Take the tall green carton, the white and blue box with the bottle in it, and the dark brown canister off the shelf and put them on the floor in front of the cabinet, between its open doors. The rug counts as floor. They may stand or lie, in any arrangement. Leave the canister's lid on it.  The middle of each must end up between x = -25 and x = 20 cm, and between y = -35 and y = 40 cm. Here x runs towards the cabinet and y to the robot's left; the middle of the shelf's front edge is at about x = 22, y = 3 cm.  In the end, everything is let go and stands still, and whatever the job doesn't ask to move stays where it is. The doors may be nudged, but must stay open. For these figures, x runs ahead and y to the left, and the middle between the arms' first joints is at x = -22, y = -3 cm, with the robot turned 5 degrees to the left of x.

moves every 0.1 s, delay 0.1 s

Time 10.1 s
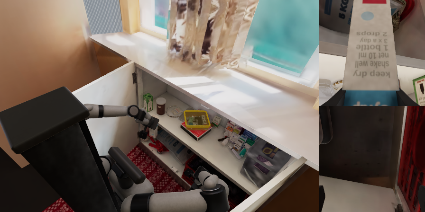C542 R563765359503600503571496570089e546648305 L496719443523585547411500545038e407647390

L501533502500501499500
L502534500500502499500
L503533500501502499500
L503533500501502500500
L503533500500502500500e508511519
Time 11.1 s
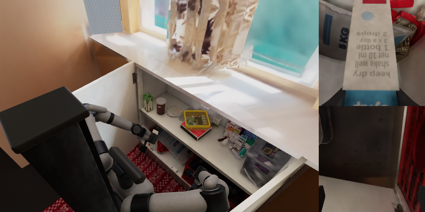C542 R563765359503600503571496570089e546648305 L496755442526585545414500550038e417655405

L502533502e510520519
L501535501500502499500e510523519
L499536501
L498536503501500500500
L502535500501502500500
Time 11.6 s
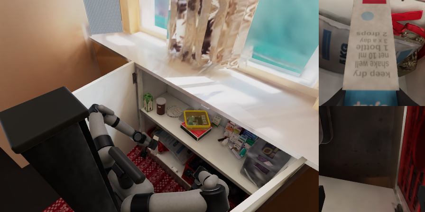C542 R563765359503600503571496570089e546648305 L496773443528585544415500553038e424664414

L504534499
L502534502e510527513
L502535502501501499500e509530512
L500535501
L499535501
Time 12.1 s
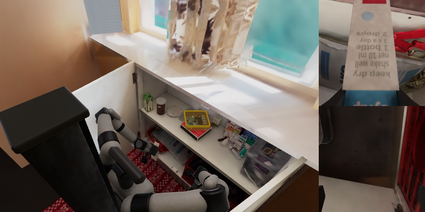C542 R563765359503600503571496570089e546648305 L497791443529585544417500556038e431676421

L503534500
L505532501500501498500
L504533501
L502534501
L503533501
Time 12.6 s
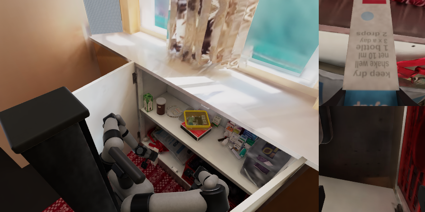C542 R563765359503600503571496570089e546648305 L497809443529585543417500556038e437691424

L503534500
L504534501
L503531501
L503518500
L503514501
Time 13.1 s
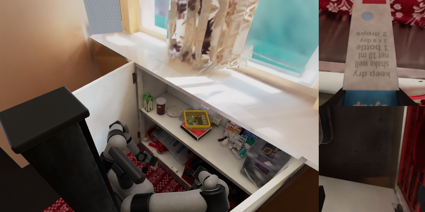C542 R563765359503600503571496570089e546648305 L496826442529586542417500556038e443705424

L504513505
L504513505
L502513501
L503510501
L503505503
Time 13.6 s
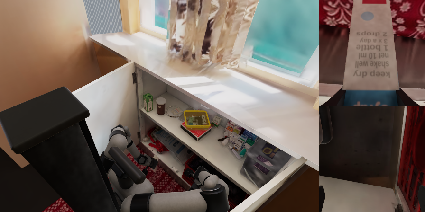C542 R563765359503600503571496570089e546648305 L496834442529586542417500556038e445712422

L504502504
L504502506
L504503505
L503504504
L502504502
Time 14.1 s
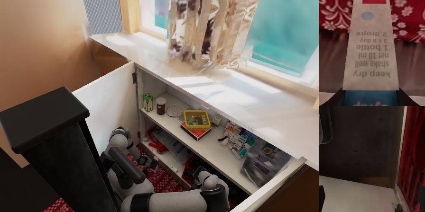C542 R563765359503600503571496570089e546648305 L497837442530586543417501556038e446715421

L502502503
L501501502
hold
hold
hold
L500501500501500500533
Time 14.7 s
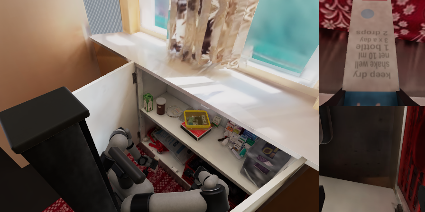C542 R563765359503600503571496570089e546648305 L497837443530585543417501556038e446716421

L500501500501500500533
L500501500501500500522
L500499503
L500499503
L500499503
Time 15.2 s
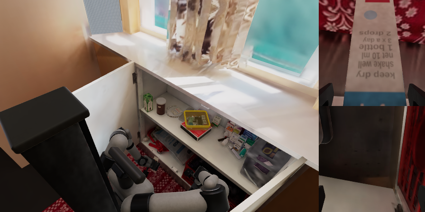C542 R563765359503600503571496570089e546648305 L498838442530585543418501557070e447716421

L500499503
L500499503
L500499502
L499499502
hold
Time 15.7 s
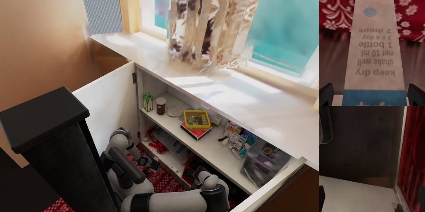C542 R563765359503600503571496570089e546648305 L498837443531585543418501557070e446715421

hold
L499484500500500500518
L498468500500500500518
L498450503501499500510
L496441508502498500500
L498438507502497499500
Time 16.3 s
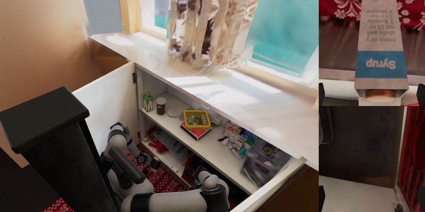C542 R563765359503600503571496570089e546648305 L498825440531585542418501558087e442705423

L498439505502497500500
L500440502502496500500
L502441501502495500500
L504441500502494500500
L505441499502494500500
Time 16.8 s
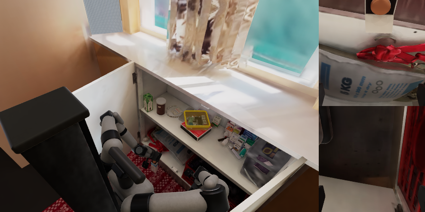C542 R563765359503600503571496570089e546648305 L499795439530583546415501553087e433682422

L506441499503494499500
L506442498503494499500
L505443497502494500500
L506441497502494500500
L507440497503494499500
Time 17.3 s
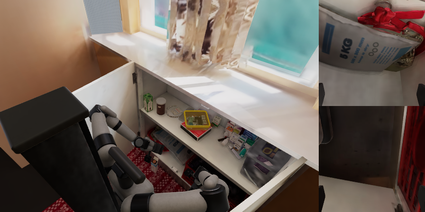C542 R563765359503600503571496570089e546648305 L502767437525582552410500544087e424665415

L508440496503494499500
L506442495502494499500
L507441496502494499500
L506442499502494499500
L506443502503494499500
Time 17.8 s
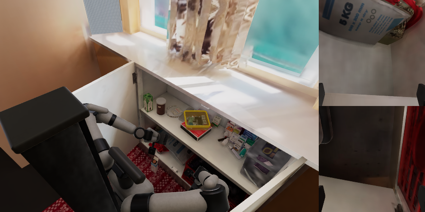C542 R563765359503600503571496570089e546648305 L506734436520579559405500532087e415654406

L502450517503493499500
L499457530503493500500
L494474539502494500500
L493486536501496500500e502496497
L494495529500497500500e504497499
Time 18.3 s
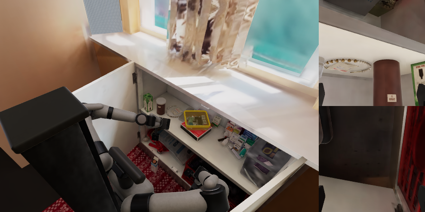C542 R563765359503600503571496570089e546648305 L506716449515575564403500522087e413651402

L499494519
L501495513500500500500
L501497513500499500500
L499499514
L500501509
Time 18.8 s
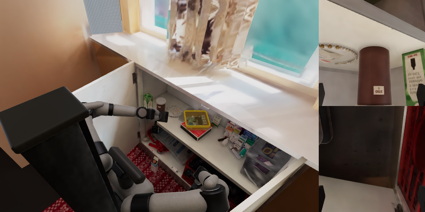C542 R563765359503600503571496570089e546648305 L504713461511574566401500517087e415650402

L500501506
L500500505499500500500
L500500504
L501500504
L501501504499500500500
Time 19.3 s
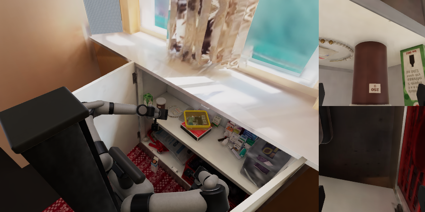C542 R563765359503600503571496570089e546648305 L503713464511574567401500516087e415650403

L501501504
L501502502
L501501499
L501502497
L502501497
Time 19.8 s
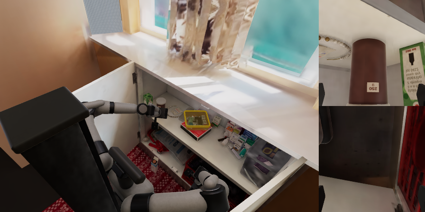C542 R563765359503600503571496570089e546648305 L503713466510574567401500515087e416650404

L501501497
L501501497
L501501497
L501501498
L501501498
L501501498
L501501498
L501501498
L501501498
L501501498
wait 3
L503505511
L506510523
L505514532
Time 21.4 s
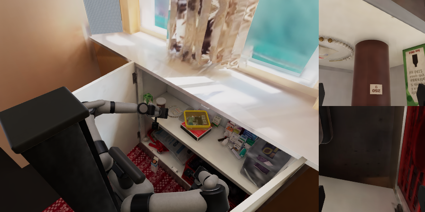C542 R563765359503600503571496570089e546648305 L504714468511575566401501516087e417651405

L506513532
L505508522
L504504519
L505501520
L504499522
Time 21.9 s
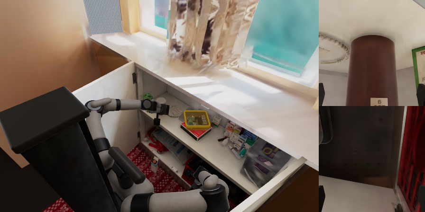C542 R563765359503600503571496570089e546648305 L507718481511575565401501516087e424653410

L502502516
L502502508
L501501508
L501500509
L501500510
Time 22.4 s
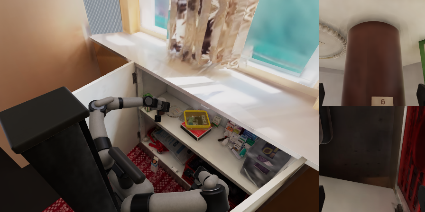C542 R563765359503600503571496570089e546648305 L508718487511575565401501516087e427655413

L501501508
L501500507
L501500507
L501500508
L501500506
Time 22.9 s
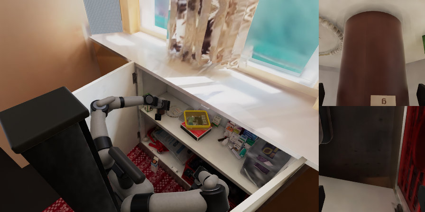C542 R563765359503600503571496570089e546648305 L508718491511575565401501516087e429655414

L500500503
hold
hold
hold
L500499501501500500495
L500500501501500500495
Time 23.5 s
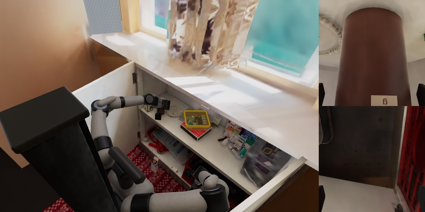C542 R563765359503600503571496570089e546648305 L509718492511575565401501516086e429656414

L500500501501500500490
L499500501501500500490
L500500501500500500490
L499500501500500500490
L499500500500500500490
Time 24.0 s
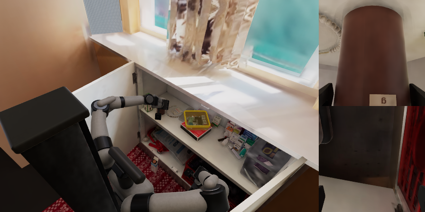C542 R563765359503600503571496570089e546648305 L509718492511574566401500516069e429656414

L500501500500500500490
L500501500500500500495
L500501500500500500495
L500501500500500500495
L500501500500500500505
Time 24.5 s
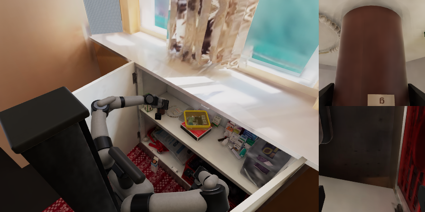C542 R563765359503600503571496570089e546648305 L509718492511574566401500516066e429655414

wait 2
L499490494
L498480488
L497481475
L494482470
L494486471502498499500
L492489472502498499500
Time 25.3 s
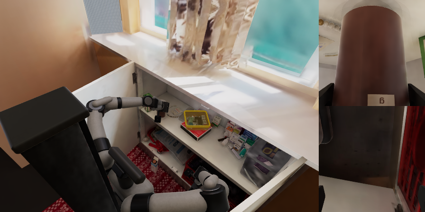C542 R563765359503600503571496570089e546648305 L508715479512575565402499519066e424652410

L492490470502498499500
L493488469
L493488469502498498500
L493490469501498498500
L493490469
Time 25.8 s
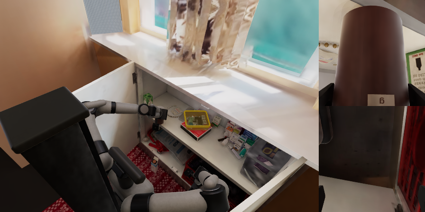C542 R563765359503600503571496570089e546648305 L505715463512575565402500518066e417650404

L493491469
L493492468
L494493468
L496501471502500499500
L498509473
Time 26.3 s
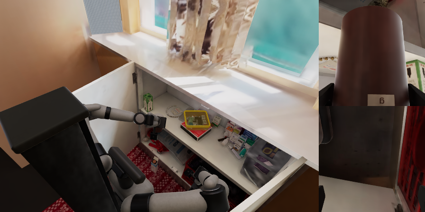C542 R563765359503600503571496570089e546648305 L503715446512575565402500519066e411649399

L498512475502501500500
L502518483502503500500
L506523491502504499500
L507528493501504499500e517497507
L507530493500504499500e521497509
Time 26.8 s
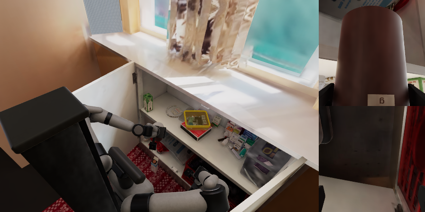C542 R563765359503600503571496570089e546648305 L503729435516576564403500524066e414651401

L510527495502505499500
L512524499503505498500
L508532495501505500500
L506534495500504500500
L508532496501504499500
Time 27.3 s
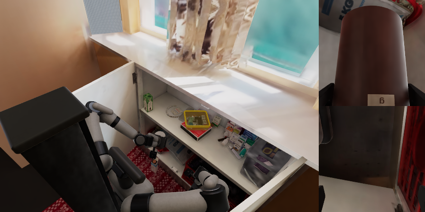C542 R563765359503600503571496570089e546648305 L506744432521575563405500532066e424653407

L509531496501504499500
L509532495501505500500
L508532495500505500500e518524518
L508532495500505499500e515528517
L506534496500504499500
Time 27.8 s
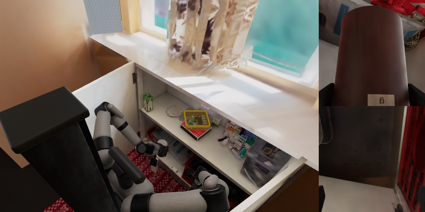C542 R563765359503600503571496570089e546648305 L510763428527575560409500541066e436664417

L506533497501503500500
L509532494501504499500
L509533494501505499500e513532510
L508533495500505499500e509533509
L505535495499503501500
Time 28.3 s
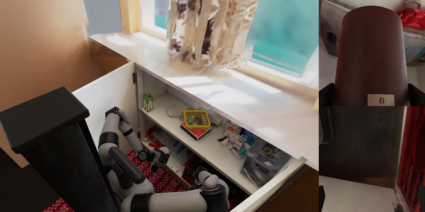C542 R563765359503600503571496570089e546648305 L514778426533574558412501548066e444677422

L505534496500503501500
L510531495501504499500
L509531496501503498500e507533502
L507533497500503498500e503534501
L503534497500502500500
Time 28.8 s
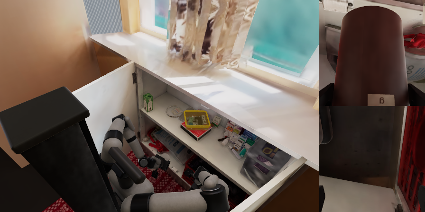C542 R563765359503600503571496570089e546648305 L517798424537574556416501553066e449694424

L501536498500502501500
L506533497
L506532498500502499500
L505533498
L504534500
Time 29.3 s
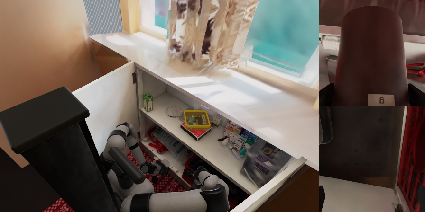C542 R563765359503600503571496570089e546648305 L517815422537575555417500556066e453708422

L504533500
L503532499
L503533500
L503531500
L502518499
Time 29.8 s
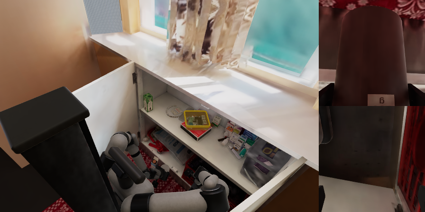C542 R563765359503600503571496570089e546648305 L517832423537575555417500556066e456722416

L503514499
L504514503
L503515504
L501514500
L502510500
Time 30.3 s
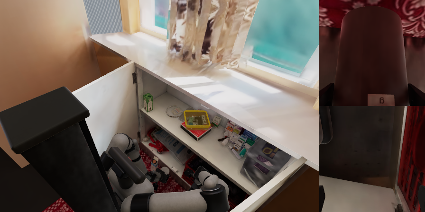C542 R563765359503600503571496570089e546648305 L517841422537575555417500556067e458730412

L503505501
L503504502
L503504504
L503504504
L502505502
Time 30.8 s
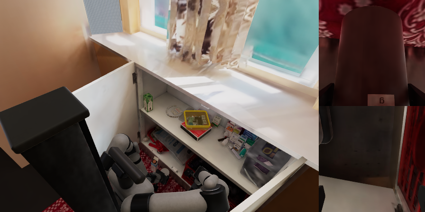C542 R563765359503600503571496570089e546648305 L517846422537575555417501556067e459733409

L502504502
L502502502
L501501501
hold
hold
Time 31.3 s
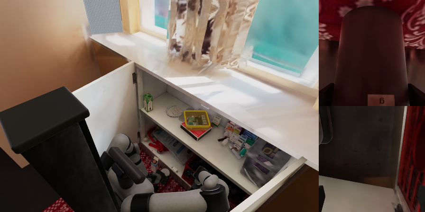C542 R563765359503600503571496570089e546648305 L518846422538574555417501556067e459734408

hold
L500501500500500500522
L499501500500500500522
L499501501500500500514
L500499502
L500499503
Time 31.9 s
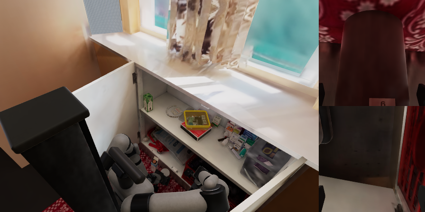C542 R563765359503600503571496570089e546648305 L518847422538574555417501556087e459734408

L500499503
L500499503
L500499503
L500499503
L500499502
L500499502
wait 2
L500499502
hold
L499483500
L498467499
L497450503
L495442508
L494439512502496500500
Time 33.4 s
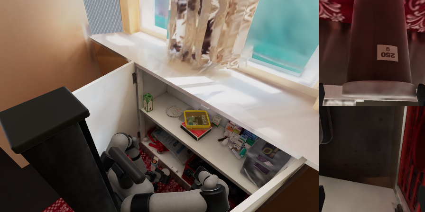C542 R563765359503600503571496570089e546648305 L518833419539575553418502558087e456724415

L492439515502494500500
L487441519502491500500
L483442522502488500500
L481444525502486500500
L481445526502485500500
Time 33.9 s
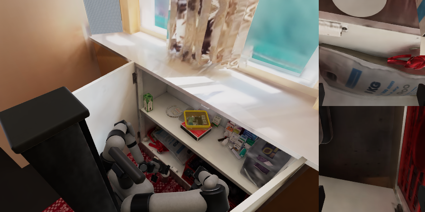C542 R563765359503600503571496570089e546648305 L513804424532574558412501548087e448700423

L480446527502484500500
L479446526501484500500e468460497
L480445525501485499495e466462493
L479446525501485500495
L478446524501485501500
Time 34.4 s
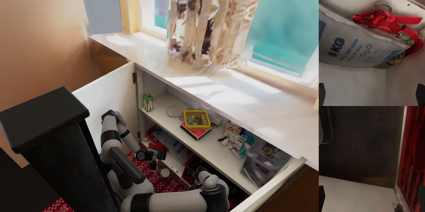C542 R563765359503600503571496570089e546648305 L504777435517574565403501525084e435680422

L480445523502485500500
L481445523502485500500
L480446522501485500500
L480445522501486500500
L480446521501486500500
